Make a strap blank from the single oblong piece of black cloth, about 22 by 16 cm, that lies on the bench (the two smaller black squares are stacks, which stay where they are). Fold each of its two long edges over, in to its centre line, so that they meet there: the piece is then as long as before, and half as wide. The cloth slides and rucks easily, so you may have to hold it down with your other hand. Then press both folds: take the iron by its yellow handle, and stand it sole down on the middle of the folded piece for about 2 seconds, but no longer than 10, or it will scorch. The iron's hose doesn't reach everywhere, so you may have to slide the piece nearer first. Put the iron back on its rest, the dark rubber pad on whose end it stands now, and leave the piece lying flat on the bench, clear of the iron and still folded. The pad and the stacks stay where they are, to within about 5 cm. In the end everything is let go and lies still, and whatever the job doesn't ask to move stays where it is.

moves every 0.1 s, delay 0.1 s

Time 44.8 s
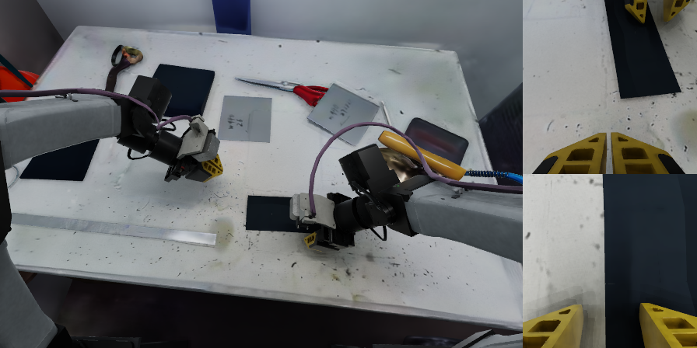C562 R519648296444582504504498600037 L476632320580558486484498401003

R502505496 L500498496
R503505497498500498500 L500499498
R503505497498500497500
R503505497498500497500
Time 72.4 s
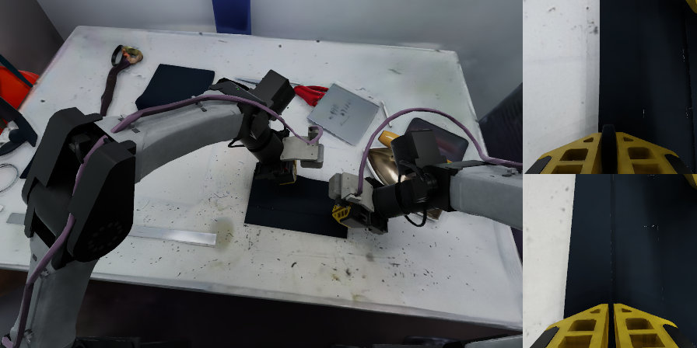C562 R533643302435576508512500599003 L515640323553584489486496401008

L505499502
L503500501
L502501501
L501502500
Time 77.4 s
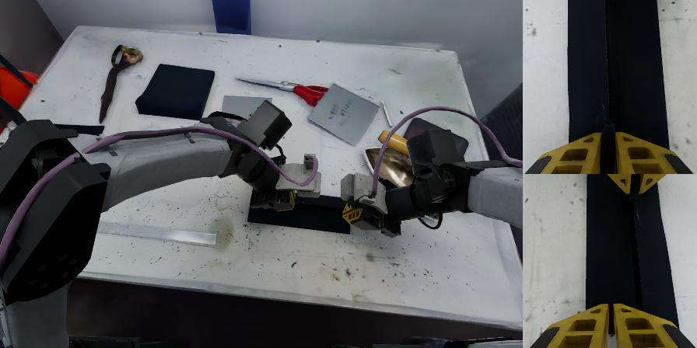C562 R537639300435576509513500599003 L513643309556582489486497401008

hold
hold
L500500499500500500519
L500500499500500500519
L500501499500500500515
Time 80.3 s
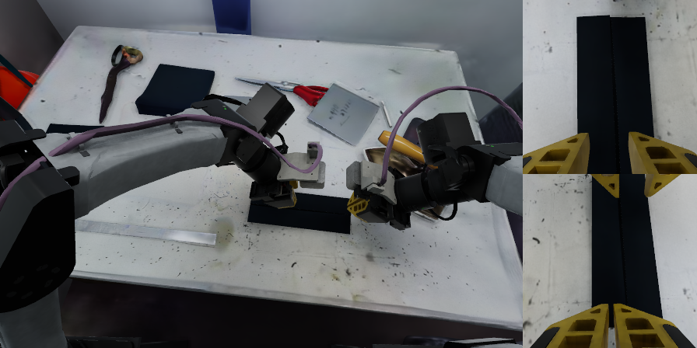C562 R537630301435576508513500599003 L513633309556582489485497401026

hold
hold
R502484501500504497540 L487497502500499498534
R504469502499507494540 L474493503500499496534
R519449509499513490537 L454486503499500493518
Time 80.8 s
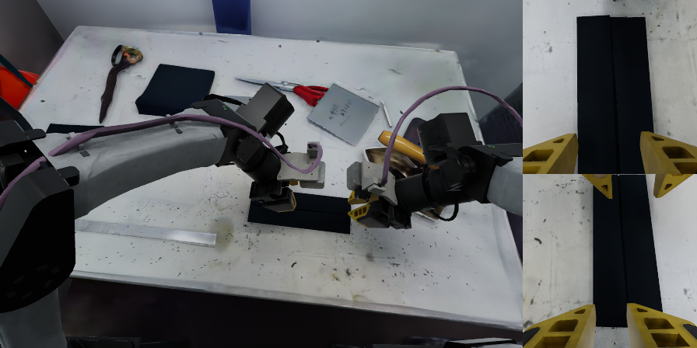C562 R537628300435576509513500599031 L512634309556582489486497401050

R532438515498518486516 L441477506499500489500
R553447519495521483509 L436472506499501486500
R568463518492523482500 L436473501498502486500
R578485517489523481500 L442478495497504486500
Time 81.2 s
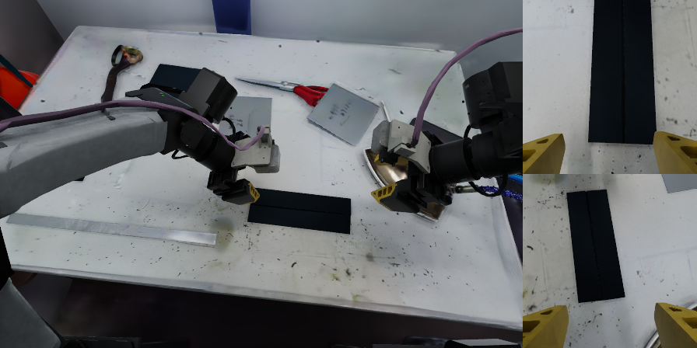C562 R546607307445580523528492596057 L493627314563578493491498400059

R580501517488522481500 L447482490496505487500
R576513517489519482500 L459487487496506489500
R572517518492516483500 L469489486496506491500
R557517516494512485500 L485493484496506493500
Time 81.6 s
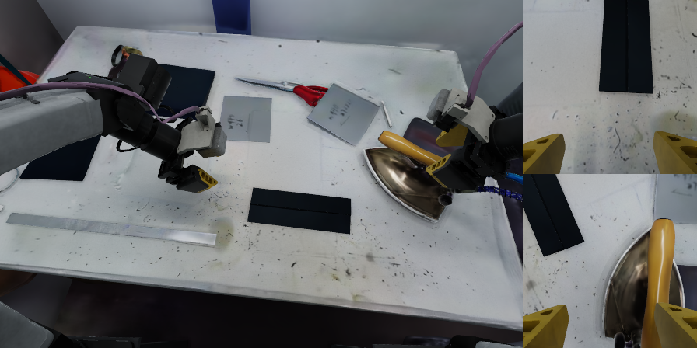C562 R570605314463589527549494587057 L475621317570571494492500400059

R546515515496509487500 L495495484496505495500
R530510511498505490500 L500496486497504495500
R519505510500503492500 L501496488498503496500
R512502509501502494500 L501497490498502496500
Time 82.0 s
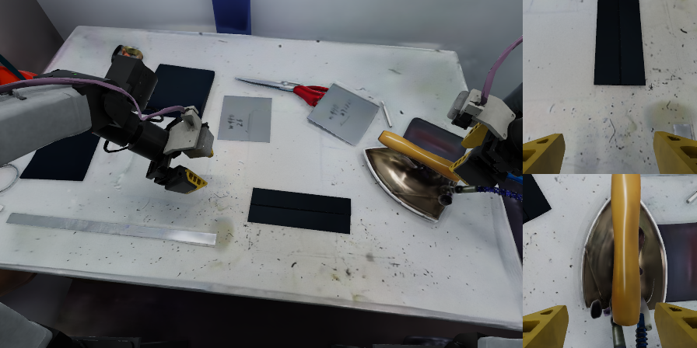C562 R581609316473593526557494582057 L472620316572569491489499401059

R510501508501501495500 L502497490497502497500
R509501508500501496500 L501498491497501497500
R509501507500501496500 L501500493
R507501506500501497500 L500501496
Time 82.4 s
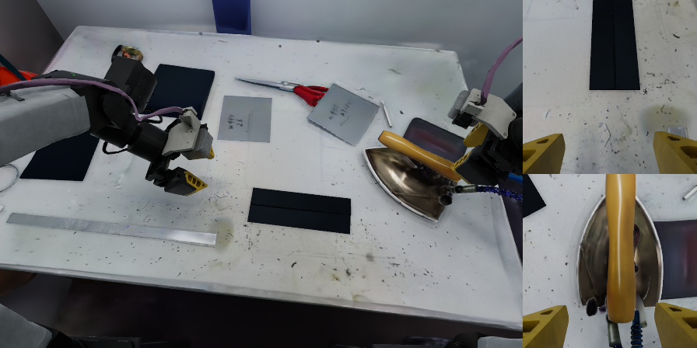C562 R582609317476593526557492582057 L472619314573567489487498401059

R505502504
R502501502
hold
hold
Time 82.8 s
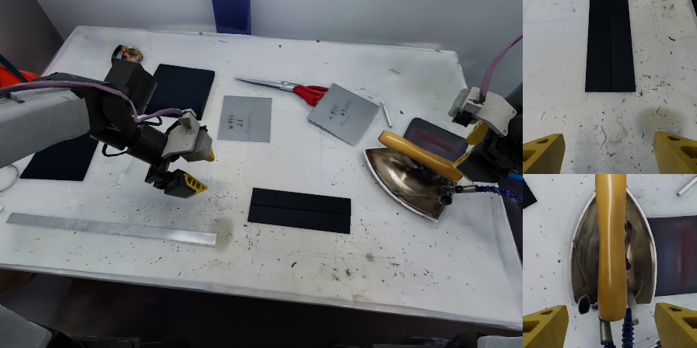C562 R584609318478594526557491582057 L473619313574566488487497401059

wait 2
R497511504
R494522506
R494523505
R492527504
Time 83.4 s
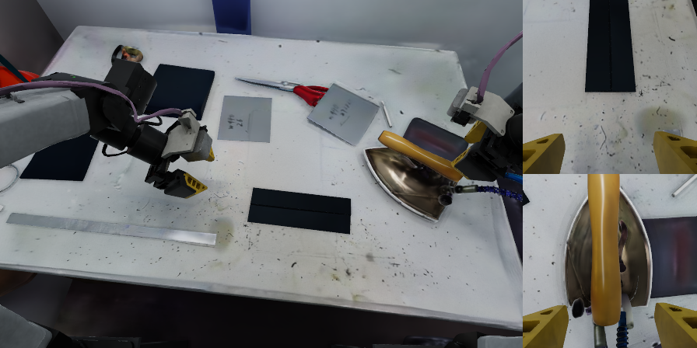C562 R584611319478594527557489581057 L473619313574566488487497401059

R493524506
R493524505
R493523504
R494518502
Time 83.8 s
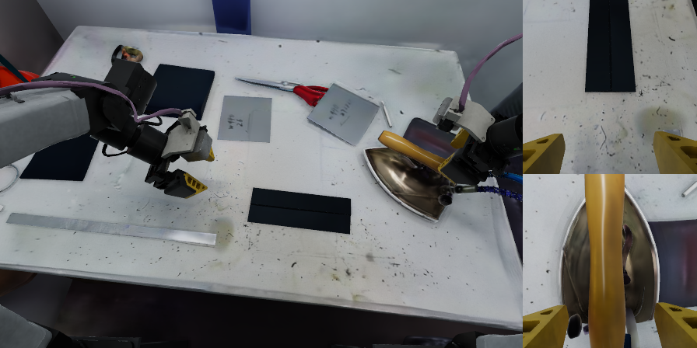C562 R582618321478594527557490582057 L473619313574566488487497401059

R495515502
R495514501
R495515500
R494516499
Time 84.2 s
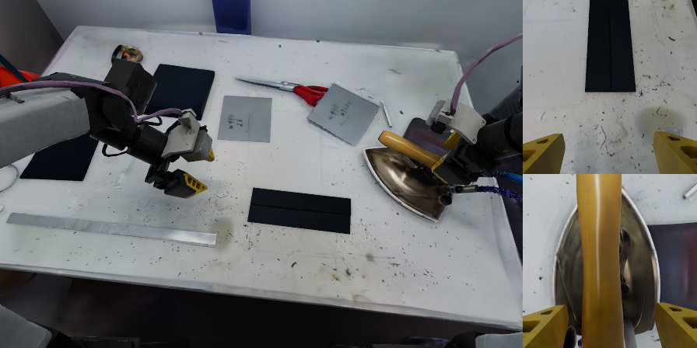C562 R582621323479594528557489581057 L473619313574566488487497401059

R494517498
R495514498
R496511497
R496508496
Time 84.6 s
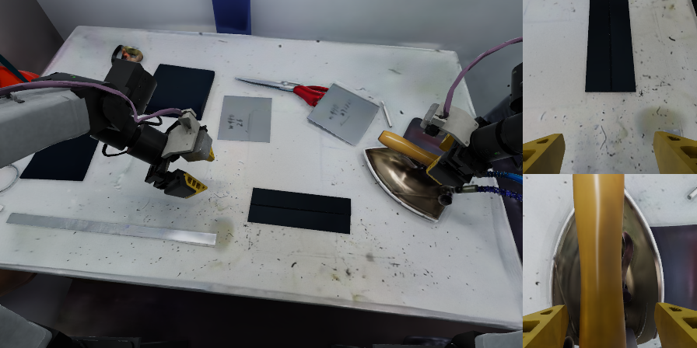C562 R581623324478594528557489581057 L473619313574566488487497401059

R496507495
R496507495
R497506495
R498503497
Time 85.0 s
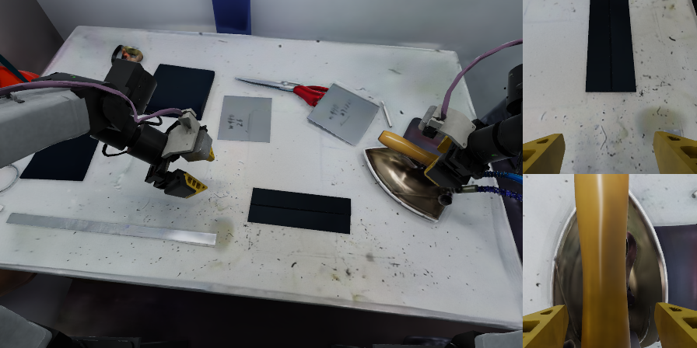C562 R581625323478594527557490581057 L473619313574566489487497401059

R499502498
hold
hold
hold
R500500500500501500460
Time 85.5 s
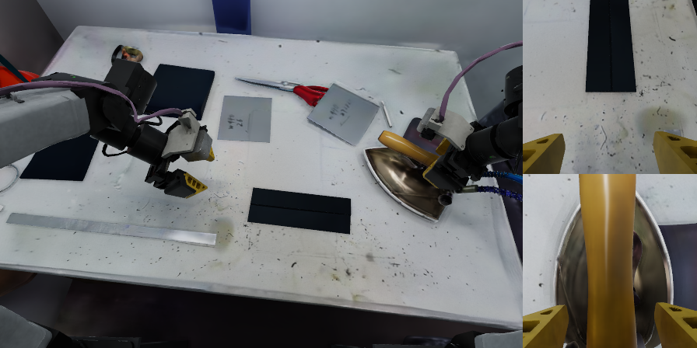C562 R580625323478594526558491581057 L473619313574566489487497401059

R500500500500501500460
R500499500500501500460
R500499500500500500473
R500499500500500500473
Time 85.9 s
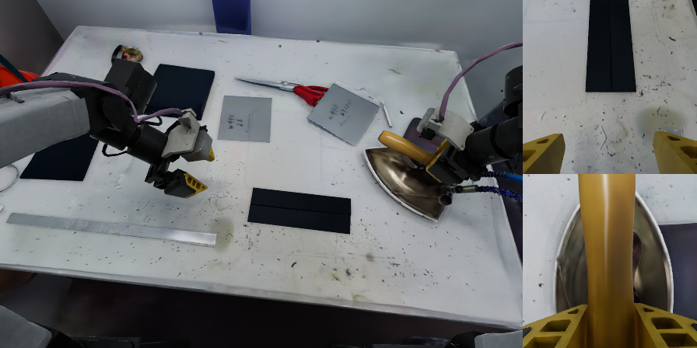C562 R580625323478594526558491581028 L473619313574566489487497401059

R500499500500500500473
R501491505
R501482509
R502470511
R501458512
R501448510504500499490
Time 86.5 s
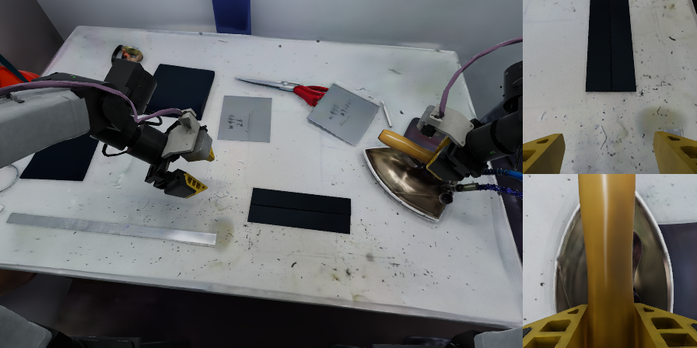C562 R580625323478595522558494581028 L473619313574566489487497401059

R501439509506500499490
R486438506508497500490
R470440507511493501490
R457444508513490502490
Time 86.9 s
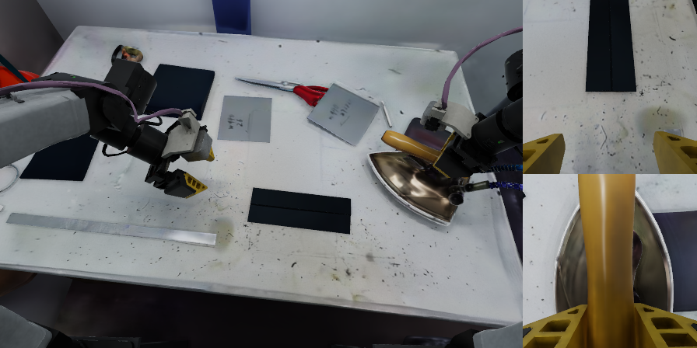C562 R580621321480597513558501582028 L473619313574566489487497401059

R449446506513489504490
R449446504514490505490
R451445502514491506490
R466445504516494506490
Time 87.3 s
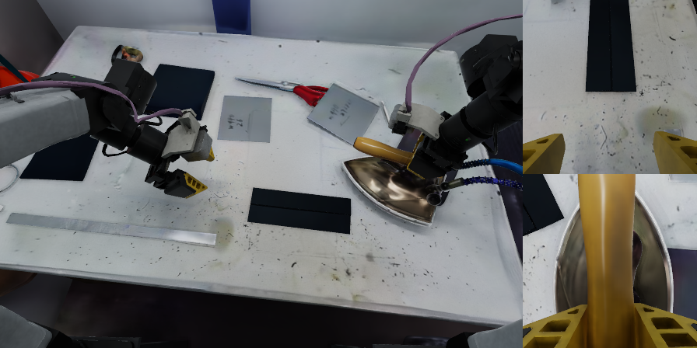C562 R566621320479598506547504588028 L473619313574566489487497401059

R465445503516494506490
R461446502516493506490
R454448499515492506490
R461450500514493507490
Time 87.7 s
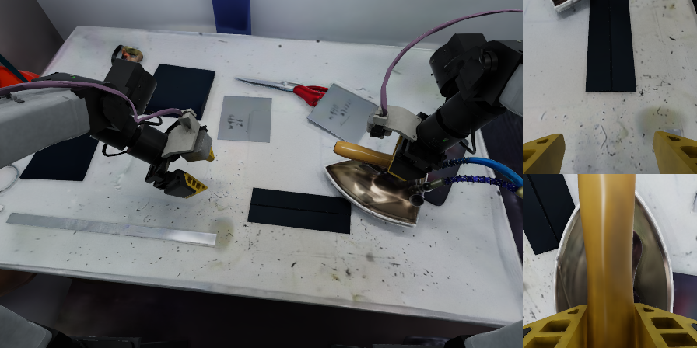C562 R556620318479598504540505591028 L473619313574566489487497401059

R460451499513493508490
R460452499513494508490
R455453498513492508490
R463452501513494508490
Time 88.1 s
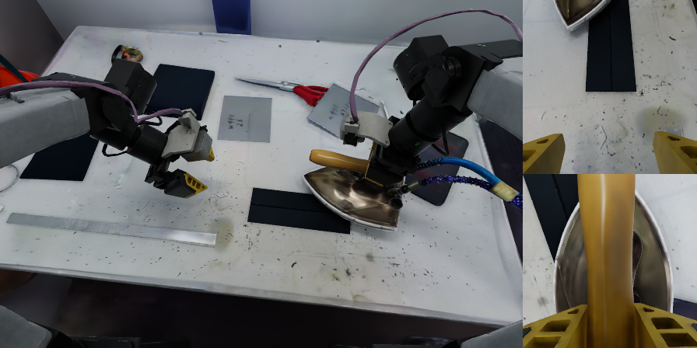C562 R545620315479598501533506594028 L473619313574566489487497401059

R459453501512493510490
R457455502512493510490
R452456502511492510490
R459456505511493510490
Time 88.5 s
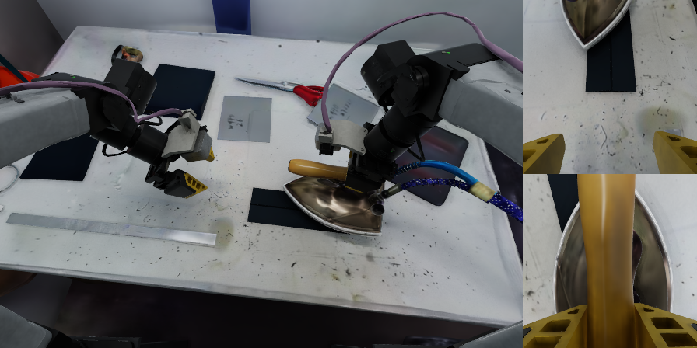C562 R535619311479598498525507597028 L473619313574566489487497401059

R456460506510493511490
R455465506509493511490
R450469504508492511490
R457472505509493511490
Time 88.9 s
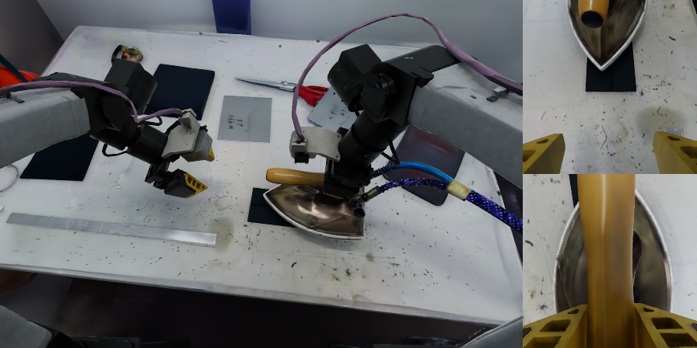C562 R525620308479598495517508598028 L473619313574566489487497401059

R468472509510496512490
R480473513511499513490
R486479514510500512490
R488485512509499511490
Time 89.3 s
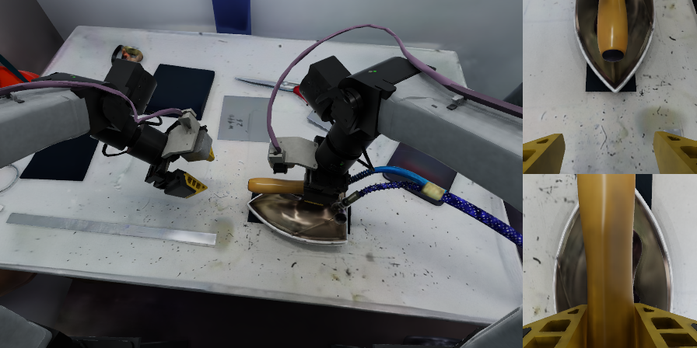C562 R518623307478598494512508599028 L473619313574566489487497401059

R489487510508499511490
R491490508508499510490
R492491508509499509490
R492494507508499509490
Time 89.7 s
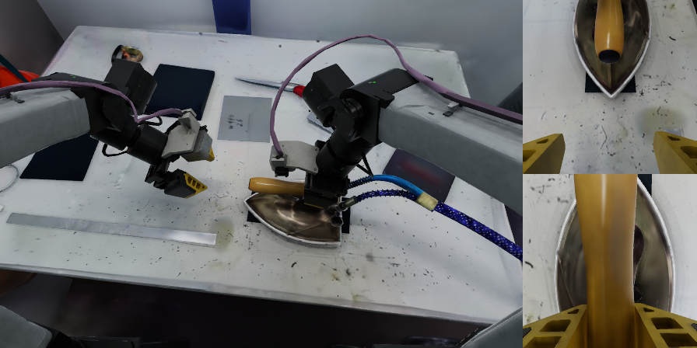C562 R518626307476597496513508599028 L473619313574566489487497401059

R492495508507499508490
R492497507506499508490
R492500507505499507490
R493502506505499507490
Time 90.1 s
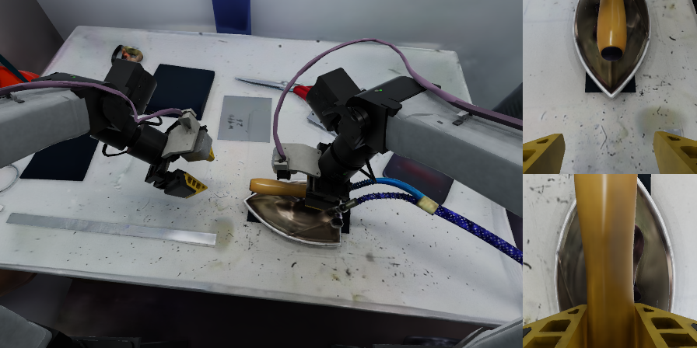C562 R519626306475597499513505599028 L473619313574566489487497401059

R494504505504499507490
R495507505503499506490
R495508505502499505490
R494508505502499505490
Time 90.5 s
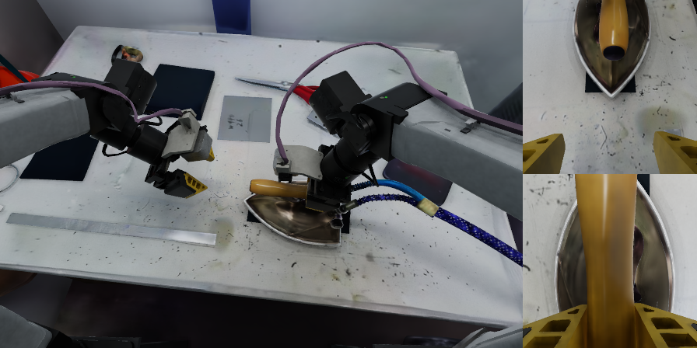C562 R519626306473596501513503599028 L473619313574566489487497401059

R494507505501499504490
R495507505501499504490
R495507505501499504490
R495507505501499504490
